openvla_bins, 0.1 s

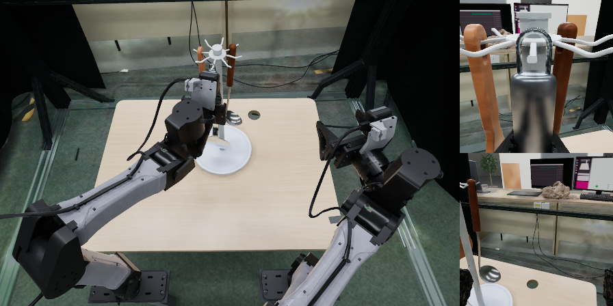R 234 -68 601, -33 -79 51, 95 -27 18, 93. L -40 -164 697, 23 -81 53, 97 20 -12, 21. Camera 861, -1 -53 -85

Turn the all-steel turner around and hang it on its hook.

128 128 128 128 128 128 255 128 129 127 128 128 128 0
